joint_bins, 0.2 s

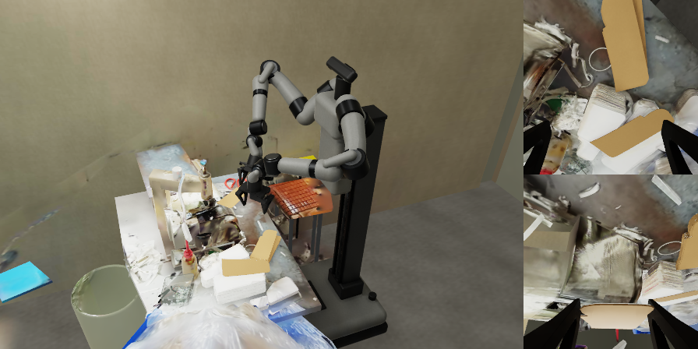R joints 45 136 59 -149 -56 -17 -26, 358 -74 175, 43 33 -84, -60 80 1, 54. L joints -54 60 -61 -120 -25 -2 -78, 390 136 226, 0 -1 -100, -63 77 -1, 89. Camera 812 1451 1320, -27 -78 -56, -95 32 0

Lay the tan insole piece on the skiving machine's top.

140 105 139 129 122 108 123 137 127 134 127 125 128 122 130 255
